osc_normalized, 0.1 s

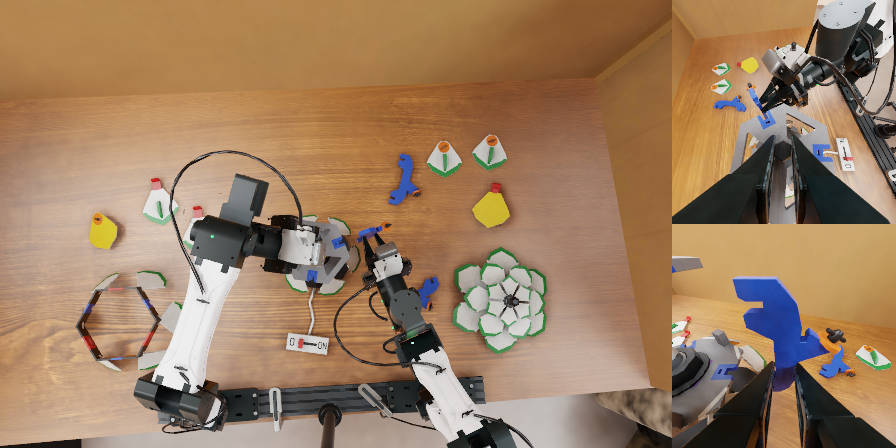R 353 -118 147, 92 30 -27, 31 -95 0, 19. L 329 -3 253, -14 -75 -64, -98 18 0, 16. Camera 271 -28 1115, 12 -2 -99, -4 -100 1

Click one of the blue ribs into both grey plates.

[0.000, 0.000, 0.000, 0.000, 0.000, 0.000, 1.00, 0.000, 0.000, 0.000, 0.000, 0.000, 0.000, 1.00]
